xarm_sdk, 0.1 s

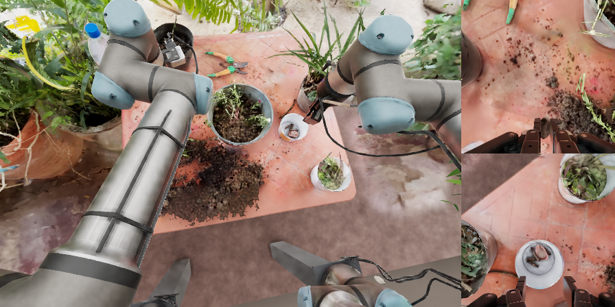R 551 -260 182, -1 0 -100, -79 61 1, 48. L 705 177 126, 6 -3 -100, -96 -26 -5, 14. Camera 315 77 773, 24 -12 -96, -16 -98 8
right.set_servo_cartesian([550.7, -259.6, 182.0, 179.6, -0.1, -127.8])
right.set_gripper_position(465)
left.set_servo_cartesian([704.6, 177.5, 125.9, -177.0, -2.4, -74.7])
left.set_gripper_position(139)

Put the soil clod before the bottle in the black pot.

right.set_servo_cartesian([550.8, -259.7, 181.9, 179.6, -0.1, -127.8])
right.set_gripper_position(466)
left.set_servo_cartesian([705.1, 172.8, 133.9, -176.6, -2.6, -73.8])
left.set_gripper_position(4)
